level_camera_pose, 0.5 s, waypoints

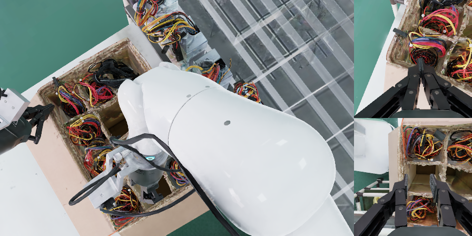R -78 940 41, -13 96 -23, -53 13 84, 34. L -301 1012 233, 42 74 53, 78 0 -62, 0. Camera 1305, 0 98 20, 100 0 0
R480735260487596477447513584034 L425753308542574553578500438000

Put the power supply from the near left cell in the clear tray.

R476742254486596476448513584033 L424754308542574552578500438000
